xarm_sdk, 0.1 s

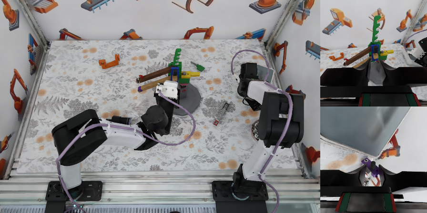R 347 -462 63, 27 -65 -71, 28 -65 70, 42. L 336 -52 218, 97 -20 15, -20 -98 4, 27. Camera -177 -3 948, 50 -1 -87, 0 -100 1
right.set_servo_cartesian([346.7, -461.8, 63.0, 135.4, 0.3, 23.2])
right.set_gripper_position(386)
left.set_servo_cartesian([336.1, -51.8, 217.8, 14.7, -81.3, 153.7])
left.set_gripper_position(246)

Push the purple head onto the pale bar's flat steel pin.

right.set_servo_cartesian([346.7, -461.8, 62.7, 135.4, 0.4, 23.1])
right.set_gripper_position(338)
left.set_servo_cartesian([336.3, -51.9, 217.9, 14.5, -81.3, 153.9])
left.set_gripper_position(252)
